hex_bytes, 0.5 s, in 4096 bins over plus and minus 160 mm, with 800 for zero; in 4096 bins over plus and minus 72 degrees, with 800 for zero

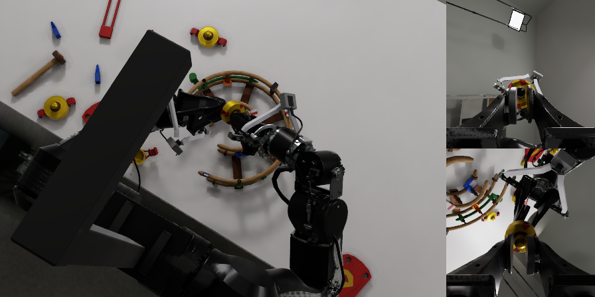R 30 950 259, -57 53 63, -73 -68 -7, 16. L -2 976 290, 89 -45 -1, -42 -85 30, 12. Camera 1193, 0 98 21, 100 0 0

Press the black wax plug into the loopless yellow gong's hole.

800800800800800800FFF7DE7F981F7FB8017FFFFF
